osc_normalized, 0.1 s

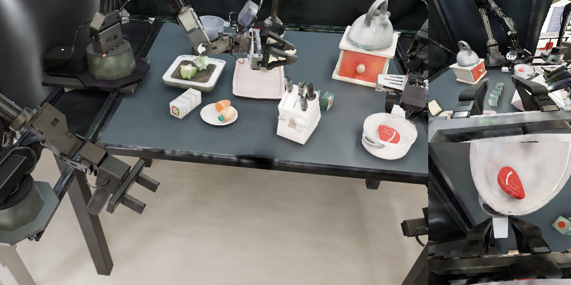R -131 -329 28, 0 0 -100, 19 98 0, 35. L -76 -46 161, 12 -99 -1, -99 -12 -1, 53. Camera -965 26 615, 75 10 -65, 14 -99 0

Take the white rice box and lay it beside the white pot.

[0.000, 0.003, -0.008, 0.000, 0.000, 0.000, 1.00, 0.000, 0.000, 0.000, 0.000, 0.000, 0.000, -1.00]
